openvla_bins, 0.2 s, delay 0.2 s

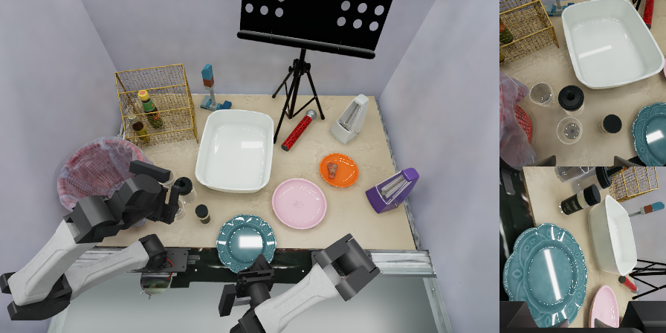R 33 281 812, -29 -52 80, 22 -85 -47, 30. L -239 111 772, 23 -20 95, 94 29 -17, 69. Camera 954, 0 -49 -87

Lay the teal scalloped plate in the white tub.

120 146 128 134 130 116 107 139 142 136 129 134 137 236
